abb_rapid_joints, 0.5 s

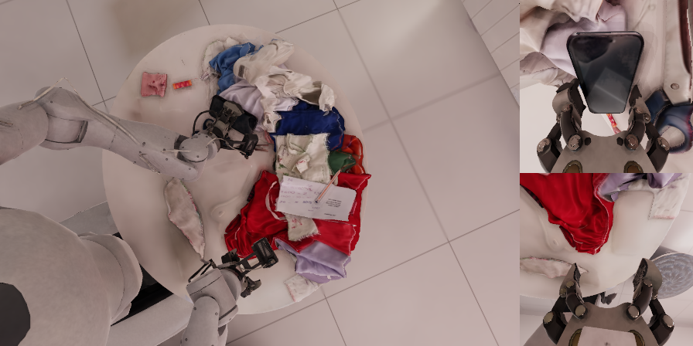R joints -73 -56 42 -115 -69 49 82, 298 -129 121, 25 2 -97, 9 -100 0, 101. L joints 63 -65 -31 -70 108 12 -61, 454 293 45, 64 43 -63, -53 -35 -77, 81. Camera 395 -33 1107, 6 12 -99, 90 -43 0
T_ROB_R: MoveAbsJ [-73.5,-56.4,41.6,-115.2,-68.6,48.9,82.2], vmax, fine, tool0;
T_ROB_R: g_MoveTo 101.3;
T_ROB_L: MoveAbsJ [62.7,-65.5,-31.0,-70.3,108.1,12.2,-61.0], vmax, fine, tool0;
T_ROB_L: g_MoveTo 80.5;

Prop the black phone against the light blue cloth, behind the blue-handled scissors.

T_ROB_R: g_MoveTo 101.4;
T_ROB_L: MoveAbsJ [62.7,-65.3,-30.9,-70.9,108.1,12.3,-61.5], vmax, fine, tool0;
T_ROB_L: g_MoveTo 39.7;
